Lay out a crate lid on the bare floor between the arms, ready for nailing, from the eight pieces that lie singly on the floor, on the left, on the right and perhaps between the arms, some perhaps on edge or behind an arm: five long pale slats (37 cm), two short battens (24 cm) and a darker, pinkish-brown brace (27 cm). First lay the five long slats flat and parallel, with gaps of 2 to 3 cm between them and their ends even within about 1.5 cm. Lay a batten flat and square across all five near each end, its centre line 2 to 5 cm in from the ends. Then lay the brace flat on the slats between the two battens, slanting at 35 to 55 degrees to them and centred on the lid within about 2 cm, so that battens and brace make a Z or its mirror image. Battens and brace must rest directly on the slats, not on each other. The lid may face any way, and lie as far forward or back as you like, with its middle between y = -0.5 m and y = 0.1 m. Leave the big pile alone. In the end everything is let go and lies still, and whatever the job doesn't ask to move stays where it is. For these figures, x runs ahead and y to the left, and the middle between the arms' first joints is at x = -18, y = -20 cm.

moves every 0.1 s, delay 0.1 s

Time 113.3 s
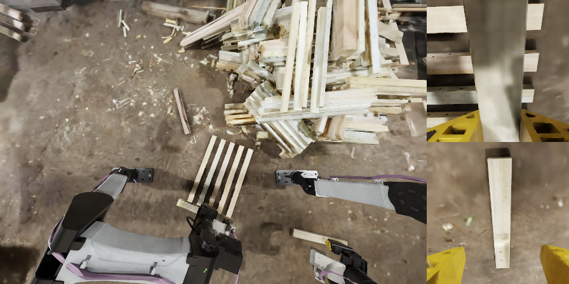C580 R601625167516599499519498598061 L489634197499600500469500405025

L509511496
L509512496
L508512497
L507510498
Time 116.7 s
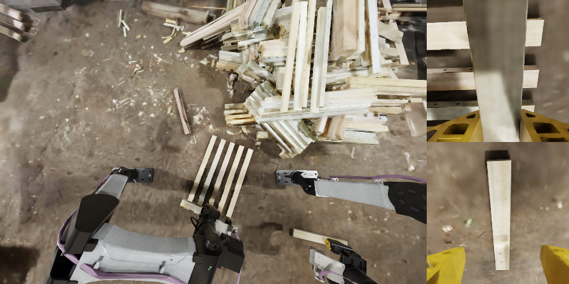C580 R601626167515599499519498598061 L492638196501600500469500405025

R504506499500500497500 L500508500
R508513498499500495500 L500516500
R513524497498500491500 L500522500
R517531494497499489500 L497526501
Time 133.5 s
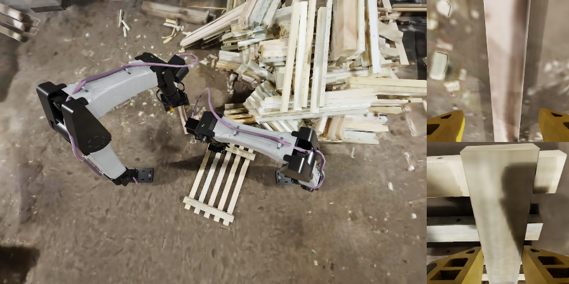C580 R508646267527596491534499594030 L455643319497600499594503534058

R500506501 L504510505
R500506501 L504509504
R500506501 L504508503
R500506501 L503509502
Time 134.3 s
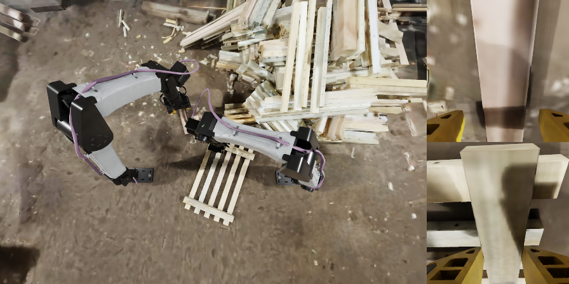C580 R508647268527596491534499594030 L455649319497600500594503534058

L502504502
L502501502
L502500501
hold
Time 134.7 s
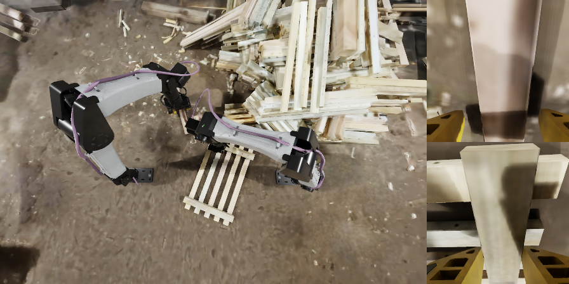C580 R508647268527596491534499594030 L456650319497600500594502534058

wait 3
R500501500500500499514 L501500500500500500460
R500501500500500499510 L501500500500500500460
R500501500500500500507 L501500500500500500475
L501500500500500500487
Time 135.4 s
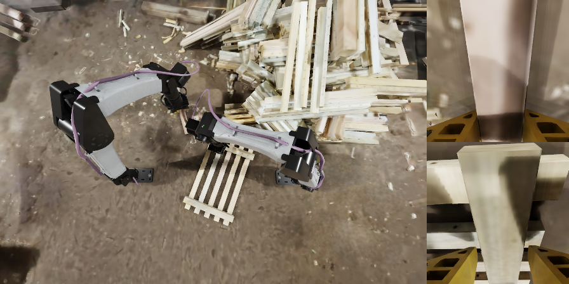C580 R508648267527596491534499594040 L456650320498600501594502534029

R499498500 L501500500500500500487
R498495501 L501500500500500500487
R498495501
R499489501 L501494500
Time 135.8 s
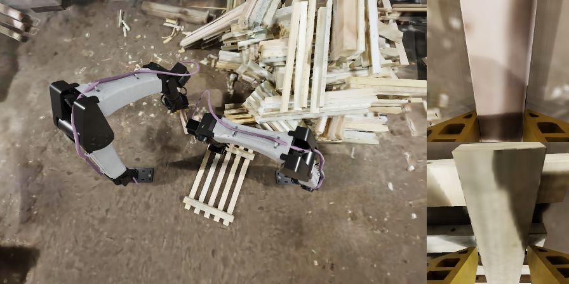C580 R509649267528596491534499594040 L456650319498600501594502534029

R499483501 L501488500
R499470500 L502475500
R499458500 L502462501
R505449497501500503500 L505453497
R513446494502500505500 L506448490
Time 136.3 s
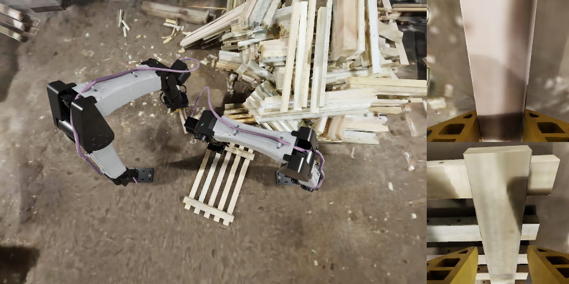C580 R507643268526596492534499594040 L457645320497600500594502535029

R514456493502500504500 L504458488
R510464495502500504500 L501466491
R505477497 L499473496503500498490
R504486498 L498478500503500498490
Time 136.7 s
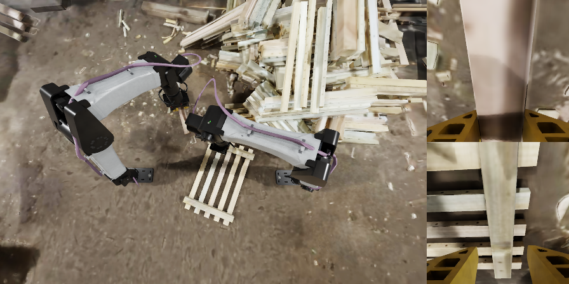C580 R510635267523597493534499594040 L458640317495600498594505534029

R504487498 L499478502504500497490
R504487498 L500478502504500497490
R503487498 L500478502504500497490
R503487498 L500478502504500497490
R503487498 L500478502504500497490
R503487498 L500478502504500497490
R503487498 L500478502504500497490
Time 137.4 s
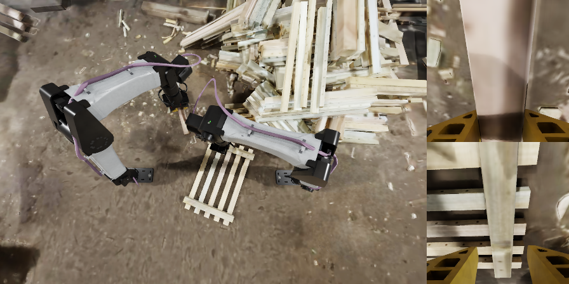C580 R510635267523597493534499594040 L458640317495600498594505534029

R503487498 L500480503504500497490
R503487498 L500486503503500498490
R503487498 L500495502
R501488499
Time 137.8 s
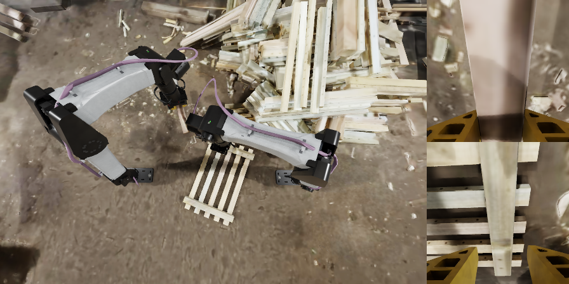C580 R511634267524597493534499594040 L458634317498600501594501534029

R500490500 L499502501
R499494500 L499502501
R498495500 L500502502
R498495500 L500502501
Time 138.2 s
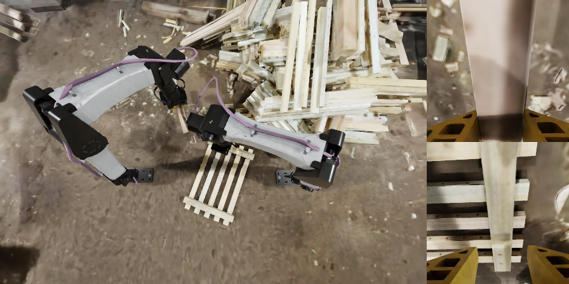C580 R511633266524597493534499594040 L458634317498600501594502534029

R498495500 L500502501
R498495500 L500502502
R498495500 L500502502
R498495500 L500502502
R498495501 L500502501
R498496501 L500502502
R498497501 L500503501
R498498501 L500503501
R498498501 L500503501
R498498501 L500503501
R498498500 L500503501
R498498501 L500502501
R498498501 L500502501
R498498501 L501502501
R498498501 L501502501
R498498501 L501502501
R498498501 L500502501
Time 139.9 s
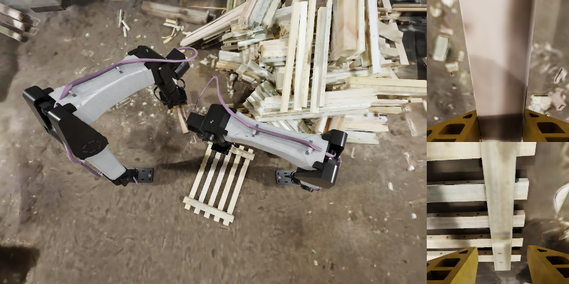C580 R511632267523597493534499594040 L458634317498600501594502534029

L500502501
L500502501
L501502501
L500502501
R503495498500500500522 L503498497
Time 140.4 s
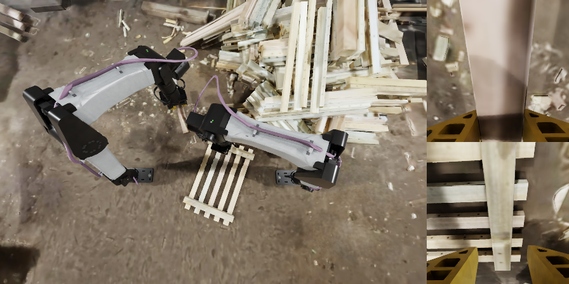C580 R511632267523597493534499594040 L458634317498600501594502534029

R507490497500500500522 L506494494500501500490
R513483493500500500512 L511489486499504500490
R518478490 L516484479499507501490
R526477486500500500500 L521482470499511501490
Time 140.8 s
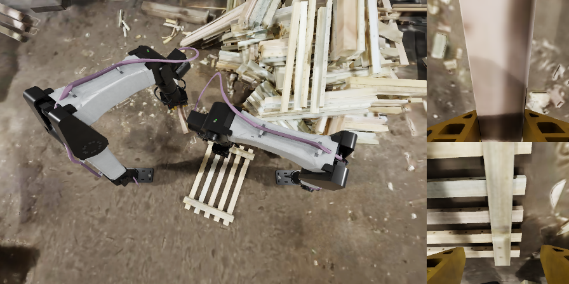C580 R512626266520598494534498594061 L460633315498600501595502531029

R531478484 L522481465499514501490
R533480482500500499500 L521482462499516502490
R532481482500500500500 L520482462499517502490
R533484481500500501500 L518485462498519502490
